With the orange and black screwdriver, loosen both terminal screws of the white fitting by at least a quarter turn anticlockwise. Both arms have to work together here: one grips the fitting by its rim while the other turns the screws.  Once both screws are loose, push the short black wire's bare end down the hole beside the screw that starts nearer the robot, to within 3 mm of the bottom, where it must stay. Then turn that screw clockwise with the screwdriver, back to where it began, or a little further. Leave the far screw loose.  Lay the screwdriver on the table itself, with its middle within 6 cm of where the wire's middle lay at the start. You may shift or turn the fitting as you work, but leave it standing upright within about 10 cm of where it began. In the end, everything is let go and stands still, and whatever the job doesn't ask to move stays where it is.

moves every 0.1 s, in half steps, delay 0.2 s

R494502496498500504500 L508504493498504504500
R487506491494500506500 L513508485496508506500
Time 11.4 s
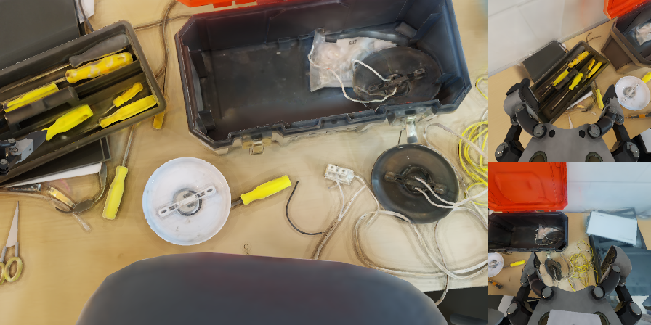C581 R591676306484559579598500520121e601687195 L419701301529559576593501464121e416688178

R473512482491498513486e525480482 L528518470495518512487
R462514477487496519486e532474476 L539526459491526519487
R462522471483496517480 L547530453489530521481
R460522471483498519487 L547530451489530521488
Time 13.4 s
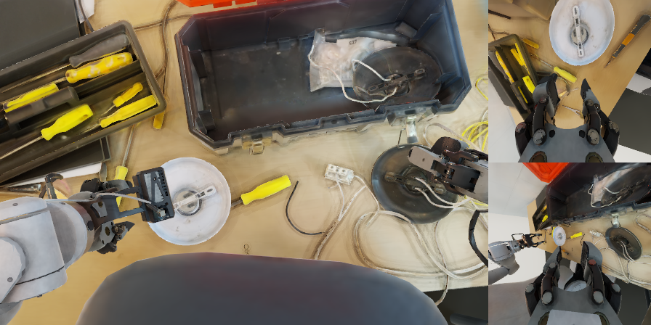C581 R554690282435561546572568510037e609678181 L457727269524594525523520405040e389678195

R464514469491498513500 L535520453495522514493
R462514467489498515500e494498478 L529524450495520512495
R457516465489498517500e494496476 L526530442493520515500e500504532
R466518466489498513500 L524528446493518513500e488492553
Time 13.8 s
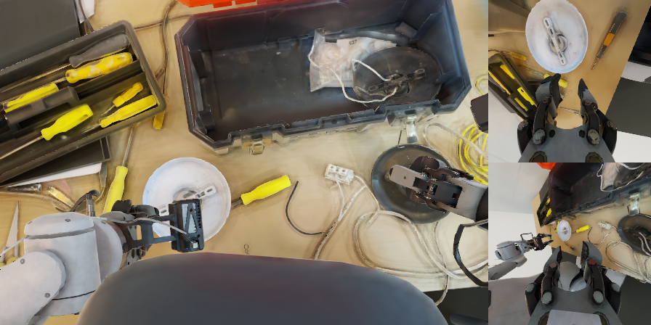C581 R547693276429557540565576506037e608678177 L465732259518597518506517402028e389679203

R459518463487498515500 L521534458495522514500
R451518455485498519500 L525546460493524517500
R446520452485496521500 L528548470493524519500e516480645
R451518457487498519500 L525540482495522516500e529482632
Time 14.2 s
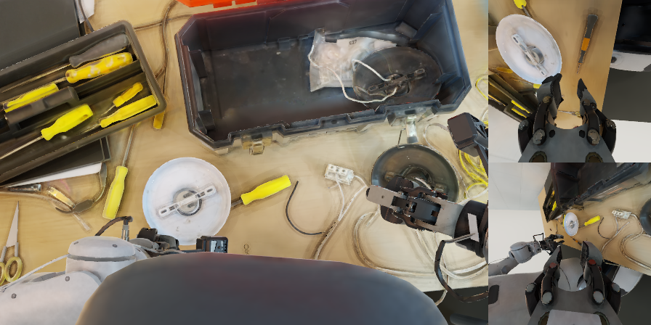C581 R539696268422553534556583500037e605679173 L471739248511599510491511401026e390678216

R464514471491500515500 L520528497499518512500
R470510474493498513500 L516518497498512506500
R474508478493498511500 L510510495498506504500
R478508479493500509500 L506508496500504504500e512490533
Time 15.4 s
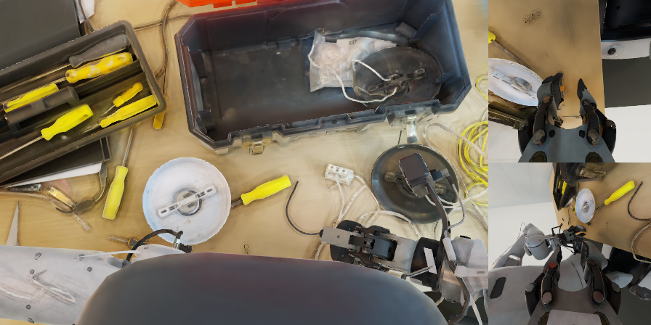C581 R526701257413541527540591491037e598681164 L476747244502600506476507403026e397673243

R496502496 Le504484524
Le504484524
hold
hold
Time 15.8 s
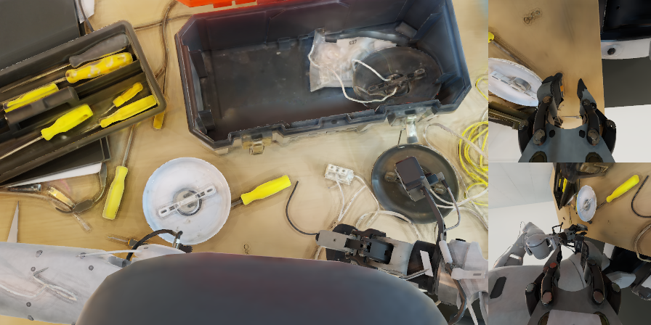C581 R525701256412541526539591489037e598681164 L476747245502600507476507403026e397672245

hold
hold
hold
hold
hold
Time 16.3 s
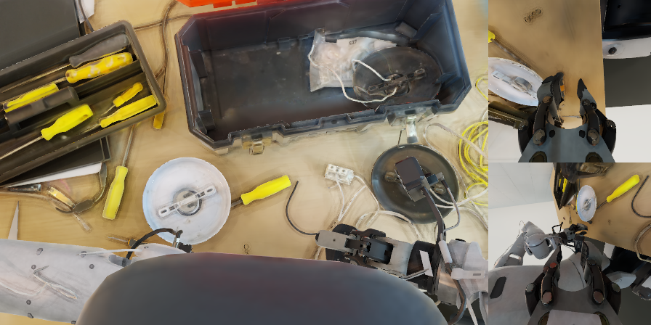C581 R525701256412541526539591489037e597681164 L476747244502600506476507403026e397671246

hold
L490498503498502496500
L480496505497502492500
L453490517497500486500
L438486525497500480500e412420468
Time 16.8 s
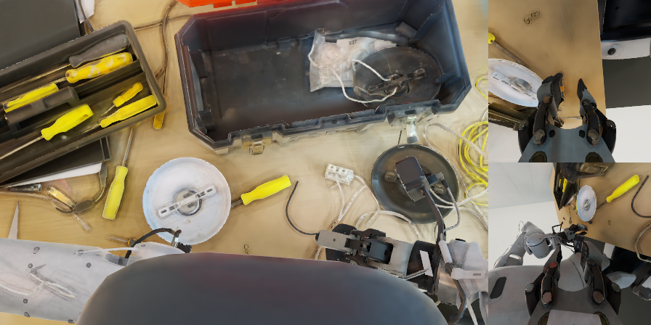C581 R525701256412541526539591489037e597681164 L475747244505600505476506403026e393667244

L428492533499500482500e415414460
L438498532499502484500
L454500523497500490500
L462502527499498492500
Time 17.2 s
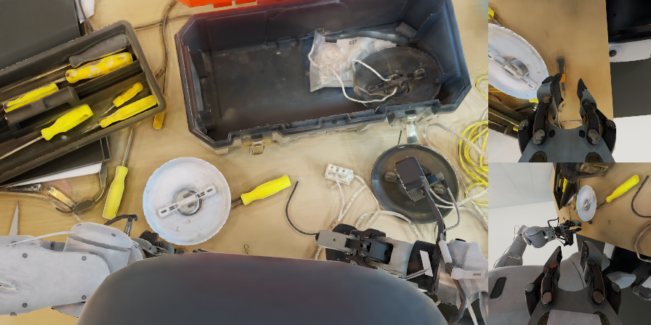C581 R525701256412541526539591489037e597681164 L464746249520598501474506404026e380655239

L472504524499500492500
L470506522500500494500
L477504520
L479504516500500498500
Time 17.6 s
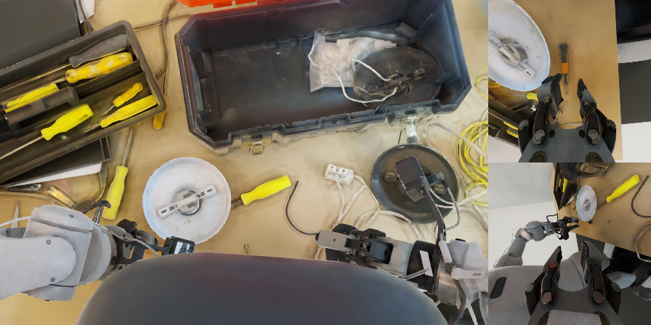C581 R525701256412541526539591489037e597681164 L459746252526597500475506403026e374649234

L487502513
L487504511502500498500
L489502511502500496500
L485504509
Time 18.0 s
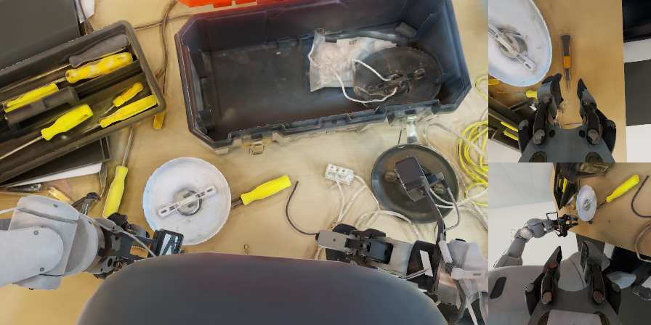C581 R525701256412541526539591489037e597681164 L457747254528596499475506403026e373647233

L485504509500500498500
L491502509
L492500507
L496498502
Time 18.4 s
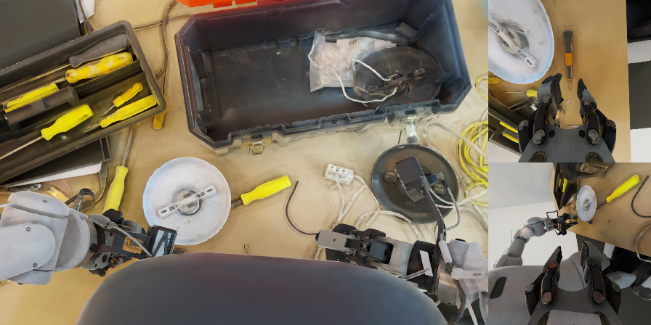C581 R525701256412541526539591489037e597681164 L455747256530595499475507403026e372645232

L496498502
hold
hold
hold
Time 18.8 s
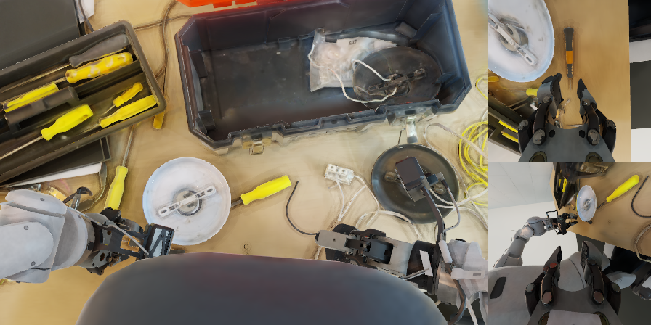C581 R525701256412541526539591489037e597681164 L454747256530595499475507403026e372645232

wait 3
L502506500
L504510500
L506512500
L506512498
L506514498
L504514496
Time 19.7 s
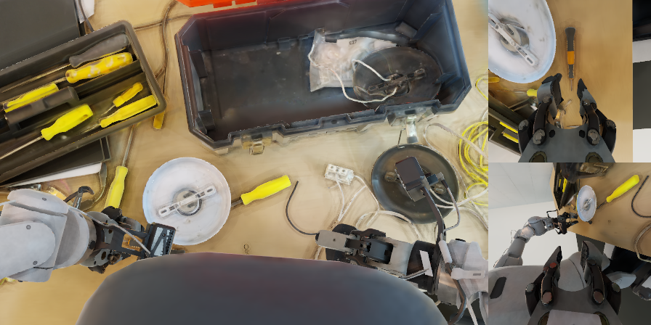C581 R525701256412541526539591489037e597681164 L455749257530595500475508404026e373646233

L504514496
L506514496
L506512498
L504512498
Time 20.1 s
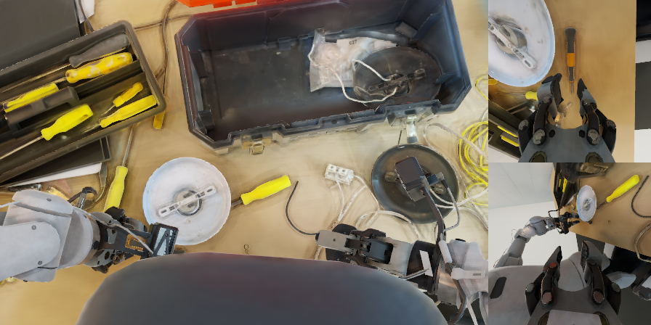C581 R525701256412541526539591489037e597681164 L456750257530595500475508404026e373647233

L504514498
L506514496
L506514496
L504514498
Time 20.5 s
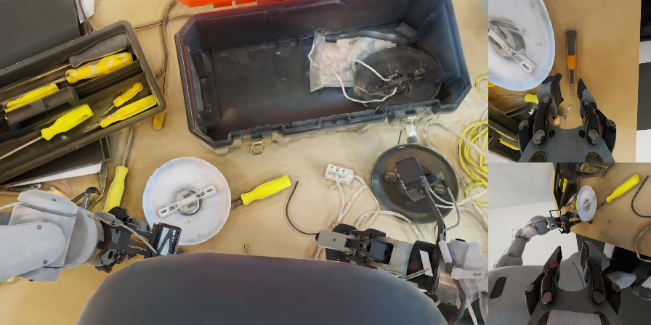C581 R525701256412541526539591489037e597681164 L457753257530595500475508404026e374649234

L504512498
L504512496
L502510496
L500510496
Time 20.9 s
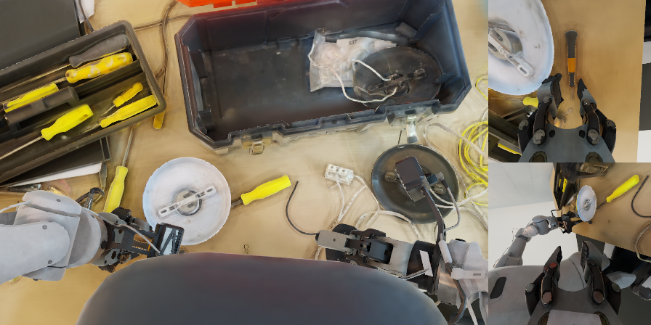C581 R525701256412541526539591489037e597681164 L457754257530595500475508404026e375650235

L500510498
L502510496
L502510496
L502510496
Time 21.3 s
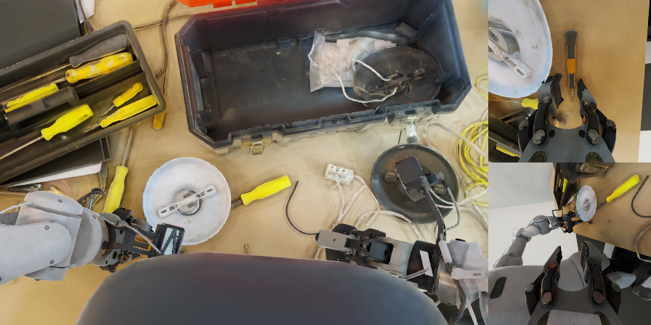C581 R525701256412541526539591489037e597681164 L457756257530595500475508404026e375651235

L500510496
L500510496
L500510496
L502508496
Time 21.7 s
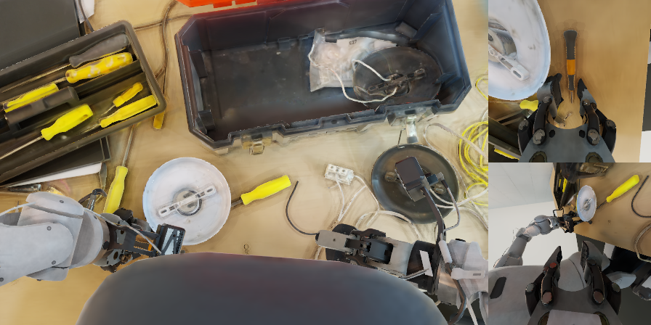C581 R525701256412541526539591489037e597681164 L457757257530595500475508404026e376652235

L500500500
hold
hold
hold
L500502498500500500491
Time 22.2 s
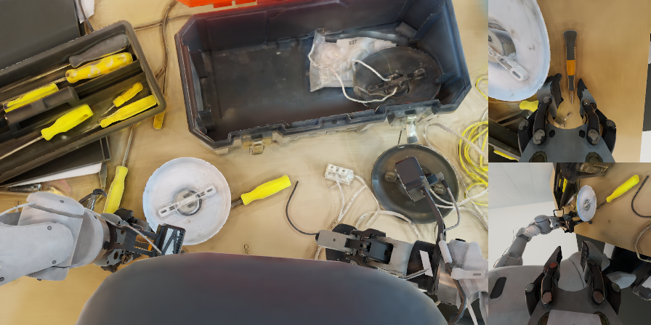C581 R525701256412541526539591489037e597681164 L457757257530595500475507404026e376652235

L500502496500500500491
L500500496500500500477
L500500496498500500481
L500500496498500500489
L500502498500500500489
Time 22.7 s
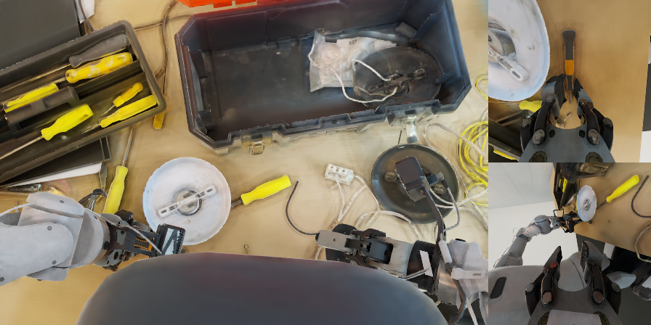C581 R525701256412541526539591489037e597681164 L457757257530595499475507404012e376652235

L500502500500500500489
hold
hold
hold
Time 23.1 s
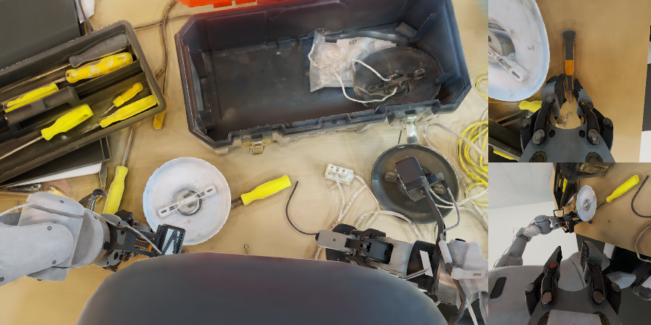C581 R525701256412541526539591489037e597681164 L457757257530595499475507404012e376651235

hold
L500492498
L500482496
L498456498
L498434500500500496490
L504422506499500492490
L507422508499500490490
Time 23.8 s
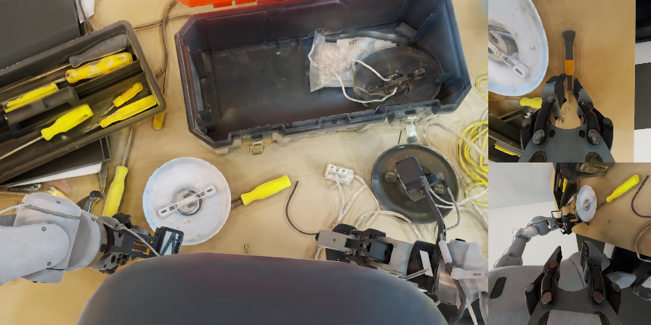C581 R525701256412541526539591489037e597681164 L457750255531595497475506403012e374648234

L509440509499502492490
R498502500 L525452518497502486490
R494502500 L544452527493502480490
R494502500 L534464528495500484490
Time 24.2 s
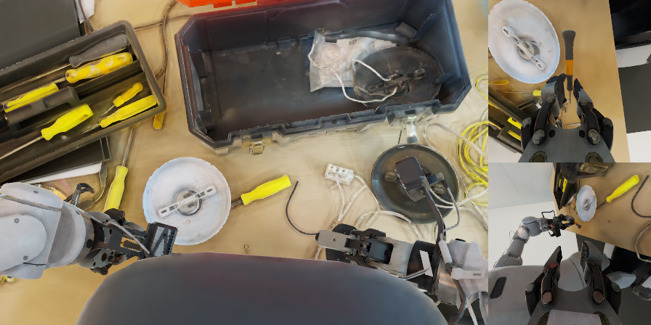C581 R525701256412541526539591489037e597681164 L460738255538592494474504404012e371642232

R482508505 L542474531497502484490
R469514510 L554478532493502480490
R467514510 L557478536493502480490
R457518513 L555478538493502480490e522530523
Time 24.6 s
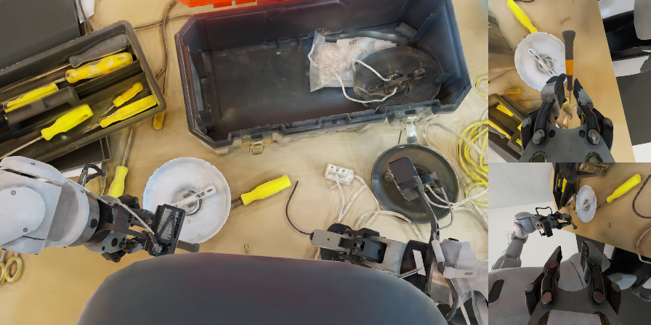C581 R522704257413541526540591489037e596683165 L469732260550586488473502404012e373644235

R449524516 L557478536492502478490e524532522
R453518513 L548482531495500482490
R459514513 L529490520497500490490
R465514513 L519492513497500492490
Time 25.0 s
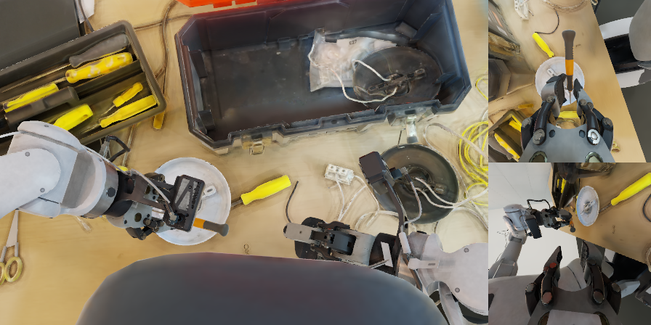C581 R514707259413541526540591489037e594686169 L479728265559579483472500404012e377648239

R469512508 L515492511500500494490
R476510508 L511494509500500496490
R480508507 L509494507
R486506505 L507494508
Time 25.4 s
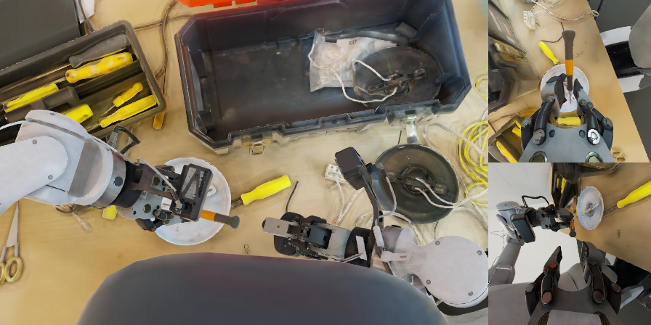C581 R507711261412541526539591489037e591689172 L483727267563575481472500404012e379650241

R488504505 L504496506
R488504505 L502498504e501488510
R488504505 Le501486510
R490504505 L498498502
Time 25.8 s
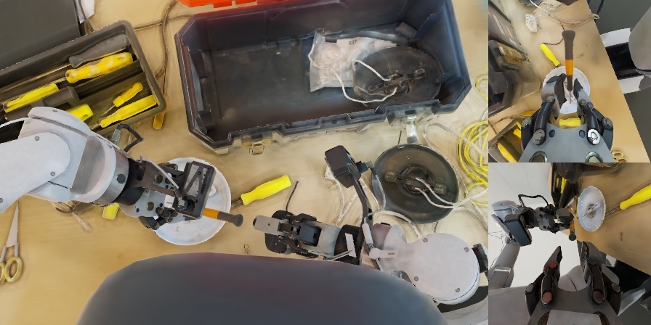C581 R505712262412541526539591489037e589691173 L484727268564574481472500404012e379650242

R490504505 L498498502
R492502505
R496500502
hold
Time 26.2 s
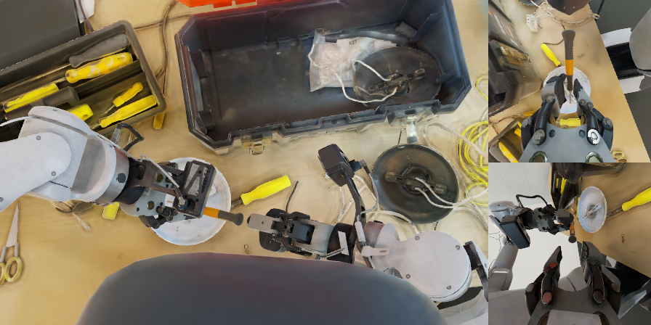C581 R503713262412541526539591489037e588691174 L484726268564575481472500404012e379649243

hold
hold
hold
R492504503
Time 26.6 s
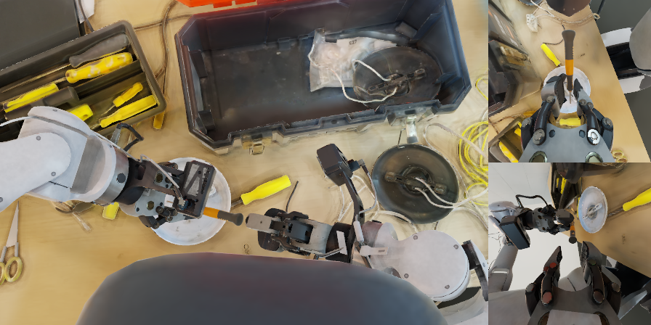C581 R503713262412541526539591489037e588692174 L484726268564575481472500404012e379649243

R484510503
R470518506500498500500
R465520509
R472512508
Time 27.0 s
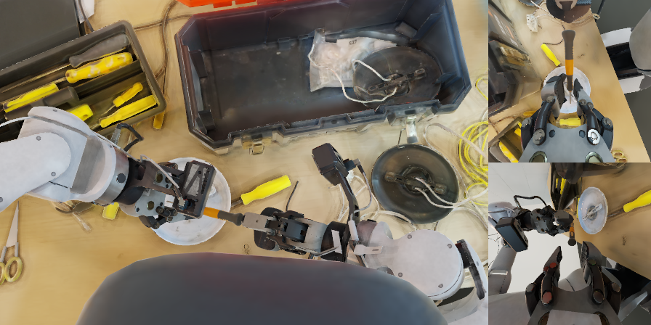C581 R500715263413541526540591489037e587693175 L484726268564575481472500404012e379649243

R476508506
R478508506
R478508506
R482506505
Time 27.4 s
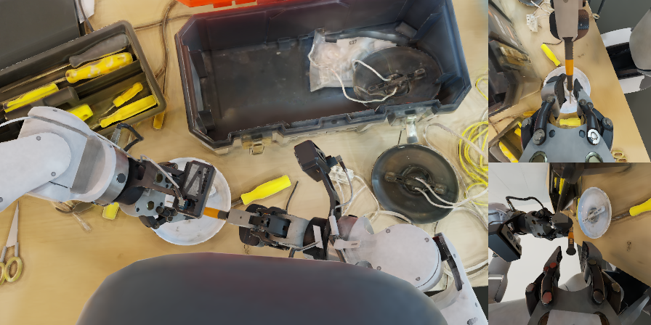C581 R495718264412541525540591490037e584695178 L484726268564575481472500404012e379649243

R486506505
R492502503
R492502503
R490502503
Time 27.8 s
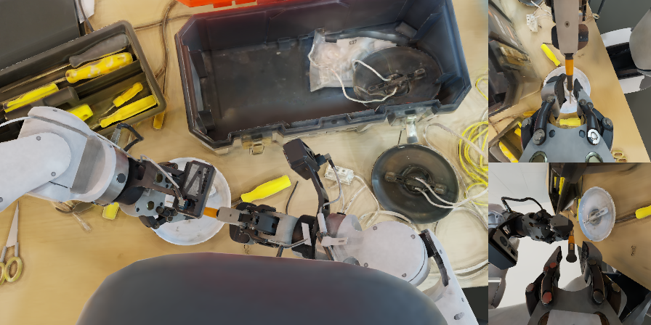C581 R492719265412541525540591490037e582696179 L484726268564575481472500404012e379649243

R490504503
R490504503
R492502503
R496500500500500500464
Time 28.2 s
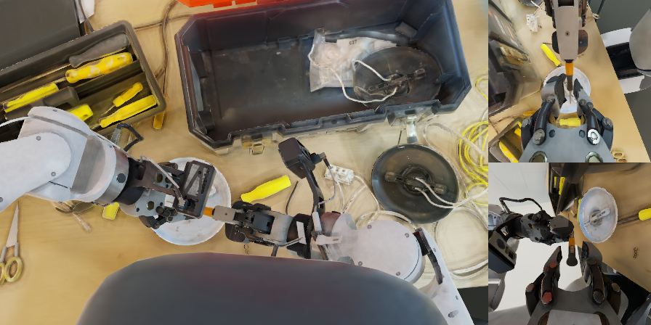C581 R491720265412541525540591490037e581696180 L484726268564575481472500404012e379649243

R500500500500500498464
R500500500500500498476
R500498500500498500488
R500498500500498500488
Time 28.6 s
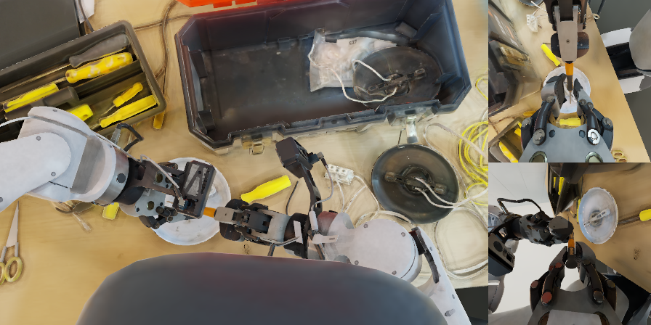C581 R490720266413542525540591489013e580697180 L484726268564575481472500404012e379649243

R500498500500500500488
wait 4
L500500500500502498505
hold
hold
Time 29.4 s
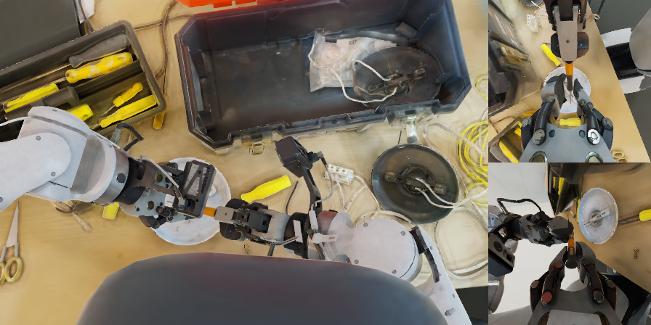C581 R490720266413542525540591489013e580697180 L484726268564574481471500404012e379649243

hold
hold
L500500500500500500514
L498500500500500500509
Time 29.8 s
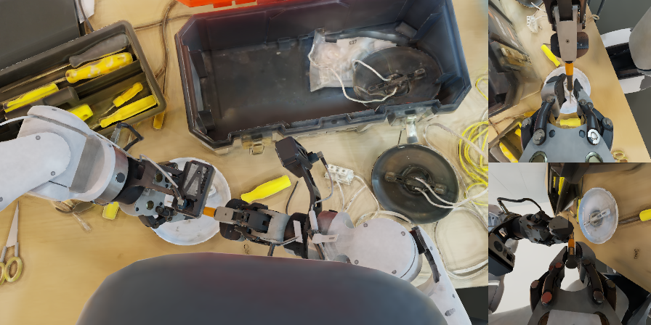C581 R490720266413542525540591489013e580697180 L484726268564574481471500404012e379649243

L490492503500500500515
L482482507500500500508
R508498497506496500490 L472474508510502501506
R516496495510494497490 L468474506518504501500
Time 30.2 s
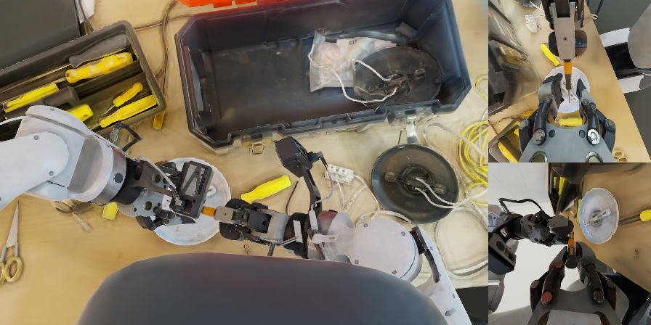C581 R490719266413542525540591490013e581696180 L482725268564574480471499404028e378648242

R531490490518490493490 L468486498526506502500
R541484487525488490490 L468498494534508504500
R549482486529486488490 L471502486536510503500
R551482482531484486490 L469504484534510504500
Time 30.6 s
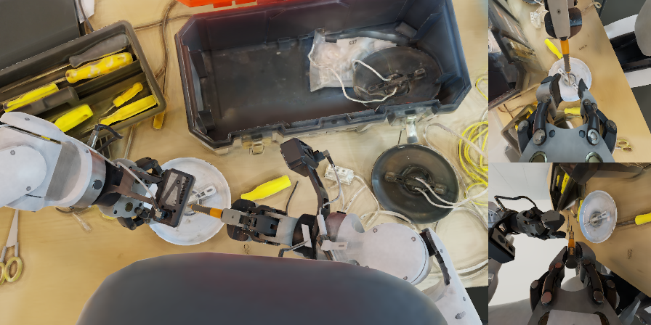C581 R495716265412541525543590504013e586694179 L476723269562578492466517407029e373642236

R549486484531484486490 L471504484534510504500
R545490485531484486490 L469504484534510504500
R535500489531484486490 L471506480534512504500
R528506494531486488490 L471510480534510504500
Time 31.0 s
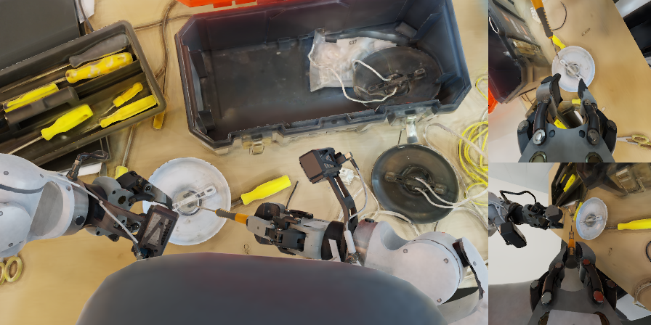C581 R504713262413542525548582530013e595689177 L470723268560580509459540418029e369637228

R522512496529486488490 L474522478532510504500
R520514497529484488490 L474534476532510506500
R518514497531484488490 L476542474532510506500
R520514497531486488490 L478548472532510504500
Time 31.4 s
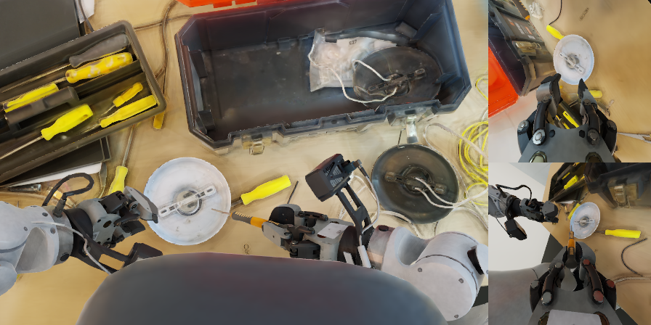C581 R508714261413543525550569553013e600685176 L464727265559577526452559435029e367634222

R520514497529486488490 L476550474530508504500
R518514497529486488490 L478550473528508504500
R512510499518492493490 L487532483516506503500
R512510497518490493490 L491522487508504501500
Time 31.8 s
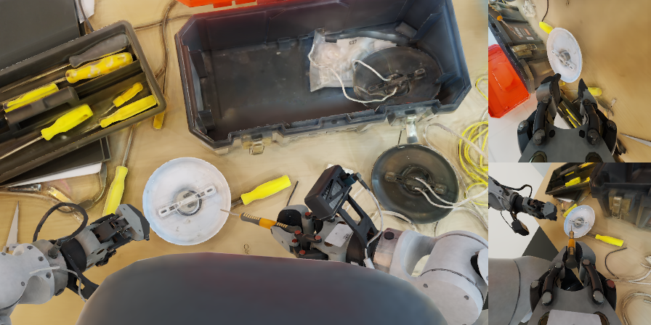C581 R511715260414544526548553570013e603682176 L461735262559571538447570453029e367635221

R516512499525486488490 L496512496510502501500
R520514499529486488490 L496512494506502502500
R520512499531486488490 L500504496
R520514497531486488490
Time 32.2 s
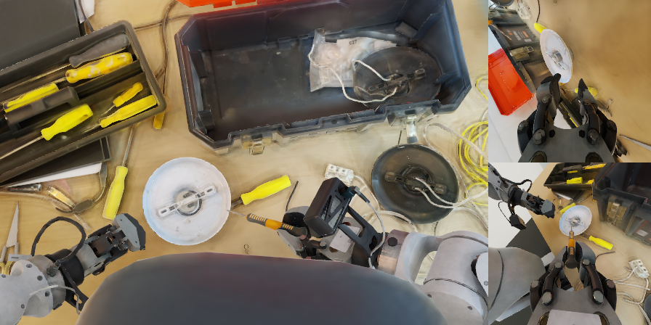C581 R513717260414544526543534584013e605680175 L459739260559568542444573460029e367638221

R518514497529486488490
R518514497527486490490
R516512497525488490490
R514510499518492493490
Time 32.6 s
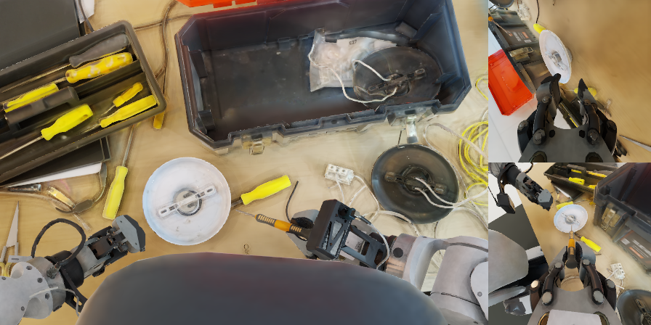C581 R516719260415545527537513592013e606679173 L459739260560568542444573461029e367638221

R510508497516492493490
R512508499520490493490e525478510
R512508497518490493490e531472514
R512512497513492491490
